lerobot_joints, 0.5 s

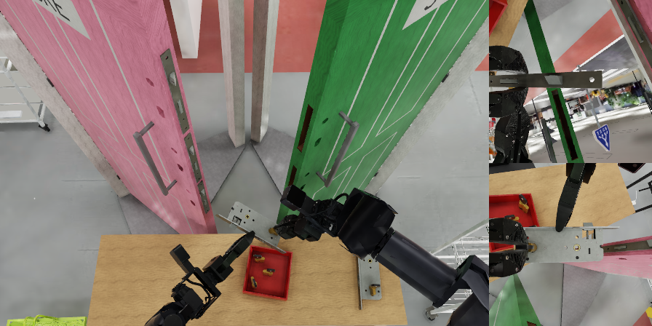R joints -52 -46 66 -98 -40 53 30, 472 -110 59, 16 49 -85, 90 -42 -8, 6. L joints 2 13 -24 -84 74 17 -13, 463 -26 34, 71 -67 -20, -9 -37 92, 20. Camera 149 -3 1148, 44 -1 -90, -4 -100 0
{"right_j1.pos": -52.4, "right_j2.pos": -45.8, "right_j3.pos": 66.0, "right_j4.pos": -98.3, "right_j5.pos": -40.0, "right_j6.pos": 53.4, "right_j7.pos": 30.1, "right_grip.pos": 6, "left_j1.pos": 1.8, "left_j2.pos": 13.0, "left_j3.pos": -23.5, "left_j4.pos": -84.2, "left_j5.pos": 74.3, "left_j6.pos": 17.3, "left_j7.pos": -12.8, "left_grip.pos": 21}

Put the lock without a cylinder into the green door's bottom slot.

{"right_j1.pos": -55.2, "right_j2.pos": -48.7, "right_j3.pos": 68.1, "right_j4.pos": -101.0, "right_j5.pos": -37.8, "right_j6.pos": 51.2, "right_j7.pos": 34.2, "right_grip.pos": 0, "left_j1.pos": 1.7, "left_j2.pos": 12.9, "left_j3.pos": -23.6, "left_j4.pos": -84.0, "left_j5.pos": 74.3, "left_j6.pos": 17.2, "left_j7.pos": -13.1, "left_grip.pos": 0}
